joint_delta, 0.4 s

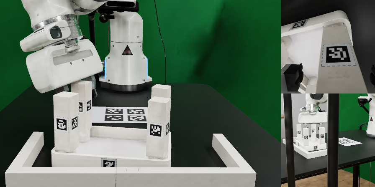R joints -24 20 6 -134 47 151 -79, 486 -134 100, 16 33 -93, -88 48 2, 67. Camera 1151 -107 276, -96 14 -24, 13 99 3

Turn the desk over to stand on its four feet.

R495484503492495497498501
